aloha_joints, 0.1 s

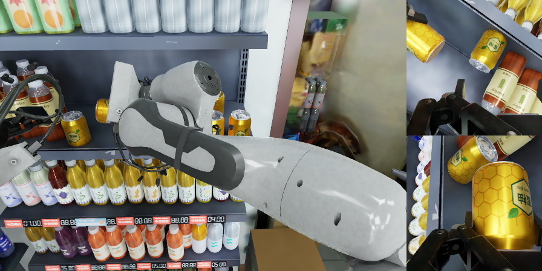R joints 46 5 6 -94 26 156 97, 462 346 116, 37 78 -51, 74 8 67, 66. L joints 18 -70 16 -144 -6 130 -12, 296 470 149, 85 13 -52, -42 77 -49, 89. Camera -108 2 474, 81 16 -57, 19 -98 0
[0.309, -1.227, 0.280, -2.506, -0.098, 2.270, -0.210, 1.00, 0.806, 0.086, 0.106, -1.645, 0.459, 2.720, 1.698, 0.75]

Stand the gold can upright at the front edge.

[0.359, -1.210, 0.292, -2.477, -0.063, 2.212, -0.216, 1.00, 0.862, 0.187, 0.073, -1.514, 0.195, 2.670, 1.864, 0.30]
